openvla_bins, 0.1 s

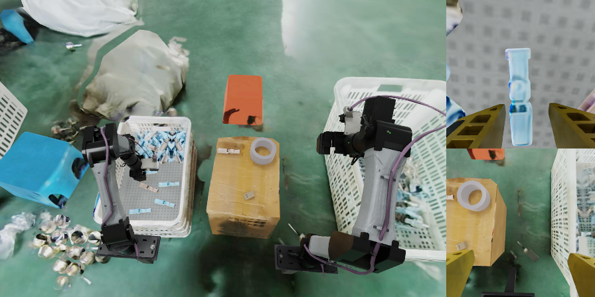R 352 -4 762, 2 8 100, 100 7 -2, 94. L -387 123 1235, 16 52 84, 16 83 -54, 42. Camera 1252, 1 -53 -85

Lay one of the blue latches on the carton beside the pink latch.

128 128 128 128 128 128 255 128 128 128 128 128 128 116
